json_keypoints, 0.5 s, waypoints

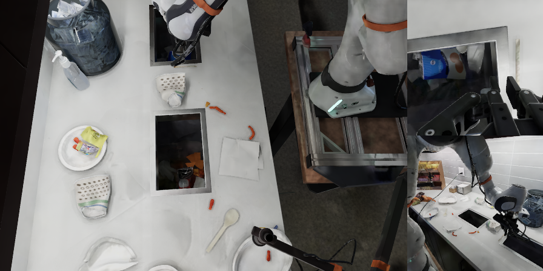R 502 -146 46, -2 3 -100, 7 100 2, 17. Camera 431 499 904, 0 -36 -93, -100 0 0
{"arm": {"points": [505.3, -148.9, 165.5, 501.2, -164.1, 45.1, 503.6, -127.3, 46.0]}}

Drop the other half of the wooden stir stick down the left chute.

{"arm": {"points": [476.5, -120.3, 173.5, 476.8, -138.1, 53.4, 476.1, -101.1, 53.6]}}
